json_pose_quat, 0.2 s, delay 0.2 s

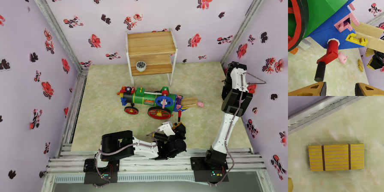R 429 -514 59, -12 -23 -97, -91 41 2, 92. L 189 -136 134, 90 -38 -20, -10 -64 76, 31. Camera -129 44 961, 53 1 -85, -1 -100 -2
{"right": {"position": [0.429, -0.514, 0.059], "rotation": [0.112, 0.540, -0.832, 0.063], "gripper": 0.092}, "left": {"position": [0.189, -0.136, 0.134], "rotation": [0.381, 0.752, 0.186, 0.505], "gripper": 0.031}}

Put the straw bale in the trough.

{"right": {"position": [0.429, -0.523, 0.031], "rotation": [0.107, 0.544, -0.829, 0.074], "gripper": 0.093}, "left": {"rotation": [0.381, 0.752, 0.186, 0.504], "gripper": 0.030}}
